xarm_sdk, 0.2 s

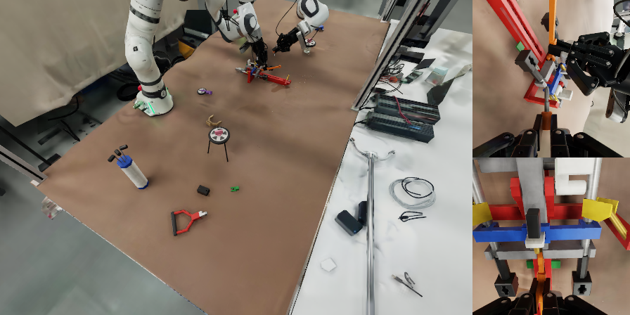R 408 7 73, 44 1 -90, -5 100 -2, 10. L 406 143 116, -59 -62 -52, -35 -38 86, 13. Camera 855 -1124 852, -29 49 -82, 87 49 -2
right.set_servo_cartesian([407.9, 6.6, 73.1, -178.9, 26.2, -176.5])
right.set_gripper_position(92)
left.set_servo_cartesian([405.6, 143.1, 116.0, 121.1, 0.6, -43.5])
left.set_gripper_position(123)

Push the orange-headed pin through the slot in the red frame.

right.set_servo_cartesian([403.1, 5.8, 71.3, -179.1, 26.1, -176.5])
right.set_gripper_position(3)
left.set_servo_cartesian([405.6, 143.2, 116.0, 121.1, 0.5, -43.5])
left.set_gripper_position(0)
